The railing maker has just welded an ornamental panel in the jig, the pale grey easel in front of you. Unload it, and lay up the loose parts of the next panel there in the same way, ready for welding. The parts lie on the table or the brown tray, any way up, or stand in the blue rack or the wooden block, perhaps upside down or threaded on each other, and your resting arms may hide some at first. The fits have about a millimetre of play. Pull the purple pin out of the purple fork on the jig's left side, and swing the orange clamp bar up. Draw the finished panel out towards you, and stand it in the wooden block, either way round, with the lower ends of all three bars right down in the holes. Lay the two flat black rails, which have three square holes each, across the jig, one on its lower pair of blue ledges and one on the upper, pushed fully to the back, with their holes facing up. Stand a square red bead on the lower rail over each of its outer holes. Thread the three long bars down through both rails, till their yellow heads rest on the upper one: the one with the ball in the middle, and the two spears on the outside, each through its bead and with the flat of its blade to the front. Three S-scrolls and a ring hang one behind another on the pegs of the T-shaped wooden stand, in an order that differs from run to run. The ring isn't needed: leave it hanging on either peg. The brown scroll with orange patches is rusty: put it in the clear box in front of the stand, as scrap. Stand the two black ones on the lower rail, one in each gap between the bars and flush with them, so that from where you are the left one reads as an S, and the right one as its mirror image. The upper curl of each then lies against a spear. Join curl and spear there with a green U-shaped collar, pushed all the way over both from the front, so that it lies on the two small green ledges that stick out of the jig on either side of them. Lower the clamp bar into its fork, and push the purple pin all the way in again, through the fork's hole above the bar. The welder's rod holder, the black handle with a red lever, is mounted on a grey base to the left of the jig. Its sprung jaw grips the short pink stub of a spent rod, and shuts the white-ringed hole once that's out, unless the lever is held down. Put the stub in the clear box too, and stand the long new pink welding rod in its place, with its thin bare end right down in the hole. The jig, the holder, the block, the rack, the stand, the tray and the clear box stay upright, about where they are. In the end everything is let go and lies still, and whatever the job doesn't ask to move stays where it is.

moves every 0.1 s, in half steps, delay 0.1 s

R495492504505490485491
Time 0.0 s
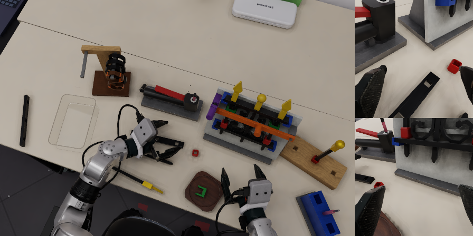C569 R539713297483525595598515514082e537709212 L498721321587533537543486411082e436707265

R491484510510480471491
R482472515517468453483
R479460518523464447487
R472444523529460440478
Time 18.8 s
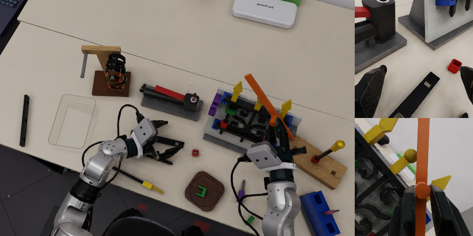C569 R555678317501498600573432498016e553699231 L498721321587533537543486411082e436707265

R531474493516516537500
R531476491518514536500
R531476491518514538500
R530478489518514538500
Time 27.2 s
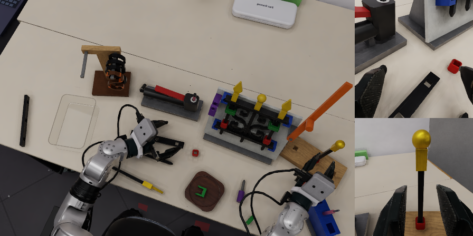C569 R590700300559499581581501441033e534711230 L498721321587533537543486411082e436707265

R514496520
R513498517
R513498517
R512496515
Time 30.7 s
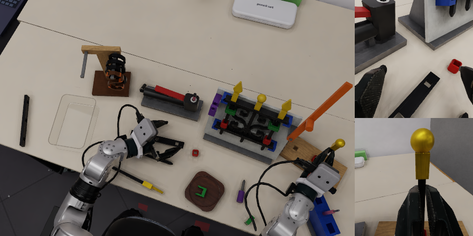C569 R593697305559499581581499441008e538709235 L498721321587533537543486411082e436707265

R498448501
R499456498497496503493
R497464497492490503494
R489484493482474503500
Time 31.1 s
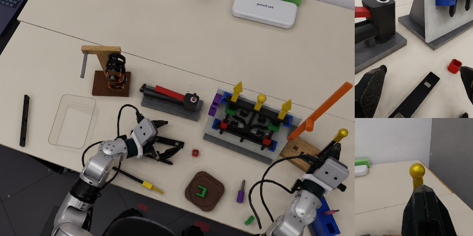C569 R593686305557499582582498443000e543706236 L498721321587533537543486411082e436707265

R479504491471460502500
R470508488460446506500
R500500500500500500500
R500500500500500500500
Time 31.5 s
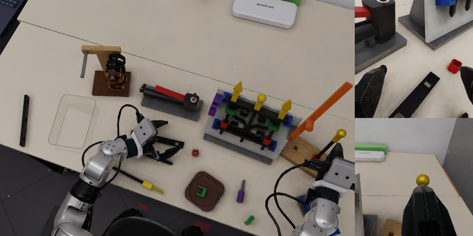C569 R591683304539510591592489462000e550702233 L498721321587534537543486411082e436707265

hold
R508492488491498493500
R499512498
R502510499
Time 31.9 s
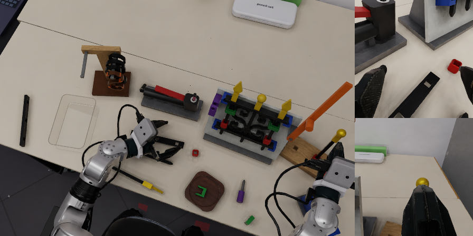C569 R590683304540508591591488461000e550702233 L498721321587534537543486411082e436707265

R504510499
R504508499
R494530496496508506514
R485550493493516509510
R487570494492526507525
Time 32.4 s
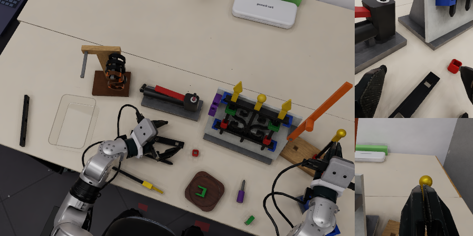C569 R588686304541510590591491459010e548703233 L498721321587534537543486411082e436707265

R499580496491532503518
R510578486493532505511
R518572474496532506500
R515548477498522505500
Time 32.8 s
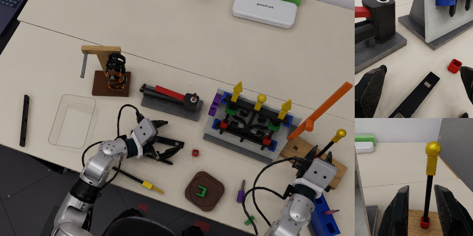C569 R588698303556515582583493444029e540708233 L498721321587534537543486411082e436707265

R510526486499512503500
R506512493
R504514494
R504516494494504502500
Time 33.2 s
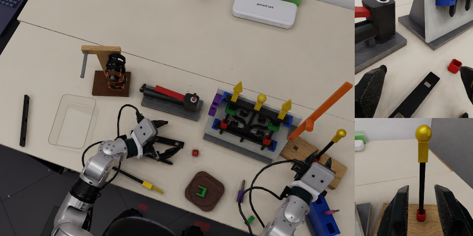C569 R588700302559514580581493441029e537709233 L498721321587534537543486411082e436707265

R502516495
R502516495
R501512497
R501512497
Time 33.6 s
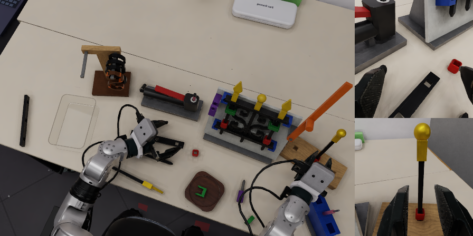C569 R588700301560515579580493441029e537709233 L498721321587534537543486411082e436707265

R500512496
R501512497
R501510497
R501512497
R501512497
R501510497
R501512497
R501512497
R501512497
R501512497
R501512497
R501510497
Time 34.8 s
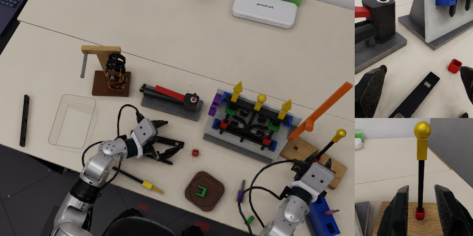C569 R588701301560515579580493440029e537709233 L498721321587534537543486411082e436707265

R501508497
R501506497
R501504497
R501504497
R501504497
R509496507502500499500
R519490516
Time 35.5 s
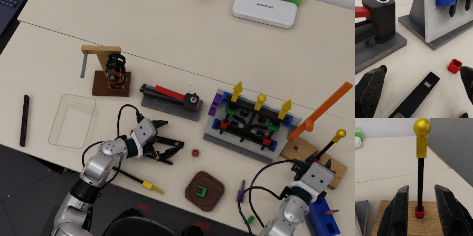C569 R589701302560516578580493440029e538709234 L498721321587534537543486411082e436707265

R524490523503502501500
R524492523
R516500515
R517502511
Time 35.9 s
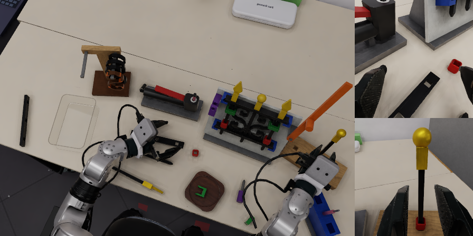C569 R592700306560515578580494440029e539708237 L498721321587534537543486411082e436707265

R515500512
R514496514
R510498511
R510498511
